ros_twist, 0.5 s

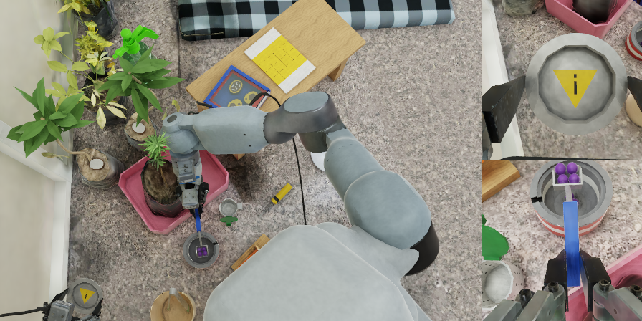R 319 -10 76, -50 32 -80, 54 84 0, 12. L 316 315 272, 37 -53 -77, -82 -57 -1, 85. Camera 96 18 1436, 19 -16 -97, -65 -76 0

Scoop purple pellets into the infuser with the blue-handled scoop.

right_twist: {linear: {x: -0.001, y: 0.000, z: 0.000}, angular: {x: 0.00, y: 0.00, z: 0.00}}
right_gripper: {position: 0.000}
left_twist: {linear: {x: 0.000, y: 0.000, z: 0.000}, angular: {x: 0.00, y: 0.00, z: 0.00}}
left_gripper: {position: 0.075}
